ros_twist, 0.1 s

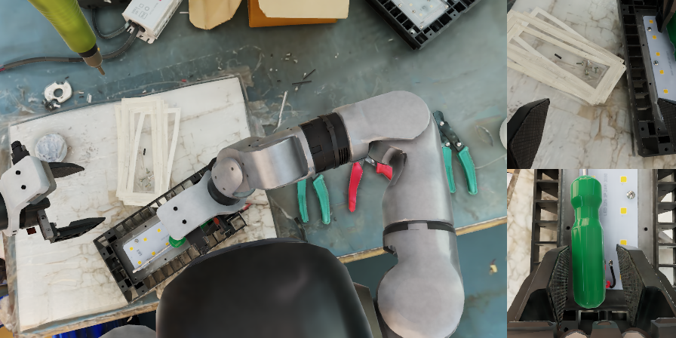R 159 70 52, -21 50 -84, 92 39 0, 32. L 229 214 93, 12 -73 -68, -96 -27 11, 82. Camera 93 0 663, 20 -5 -98, -23 -97 0

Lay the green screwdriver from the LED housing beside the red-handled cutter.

right_twist: {linear: {x: -0.005, y: 0.001, z: 0.001}, angular: {x: 0.00, y: 0.00, z: 0.00}}
right_gripper: {position: 0.031}
left_twist: {linear: {x: 0.000, y: 0.000, z: 0.000}, angular: {x: 0.00, y: 0.00, z: 0.00}}
left_gripper: {position: 0.082}
